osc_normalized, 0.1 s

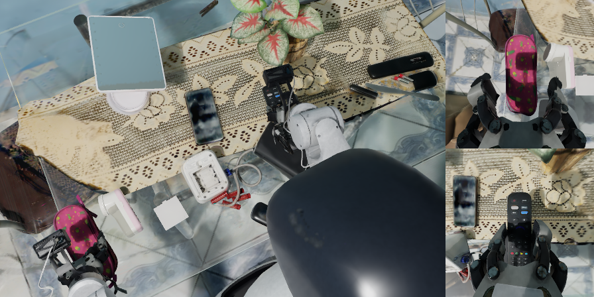R 486 -240 89, 61 -8 -79, -18 -98 -4, 52. L 399 363 93, 72 2 -70, 8 -100 5, 103. Camera 116 134 1200, 29 -16 -94, -49 -87 0

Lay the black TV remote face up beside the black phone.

[0.157, 0.073, -0.035, -0.006, 0.017, 0.103, 0.80, 0.000, 0.000, 0.000, 0.000, 0.000, 0.000, -0.73]
